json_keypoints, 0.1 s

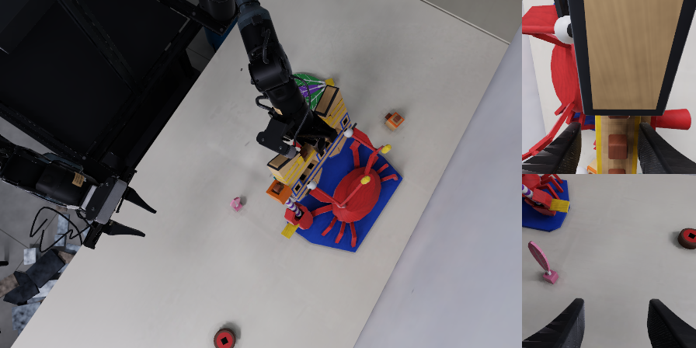R 222 -268 220, 77 11 -63, 15 -99 2, 43. L 414 60 191, 52 -5 -85, -85 4 -52, 42. Camera 453 -195 964, -12 18 -98, 84 55 0
{"right": {"points": [128.9, -280.7, 295.0, 216.9, -237.1, 219.3, 226.5, -298.9, 220.6]}, "left": {"points": [352.3, 66.4, 293.2, 388.0, 61.2, 174.6, 441.0, 58.9, 206.9]}}

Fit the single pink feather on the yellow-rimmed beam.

{"right": {"points": [128.1, -281.3, 300.2, 217.6, -236.2, 227.1, 227.9, -298.3, 228.4]}, "left": {"points": [348.6, 67.5, 296.9, 382.1, 62.6, 177.5, 436.7, 60.4, 209.7]}}
